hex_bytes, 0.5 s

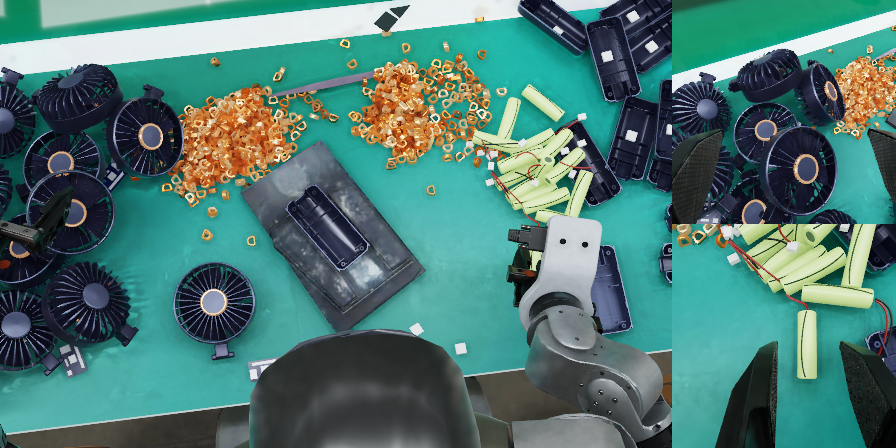R 211 852 147, 9 75 65, 99 1 -15, 34. L -282 725 192, 25 61 75, 96 -4 -28, 82. Camera 905, 0 98 21, 100 0 0

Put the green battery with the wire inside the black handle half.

7A381D891800800800962800800800800800800000
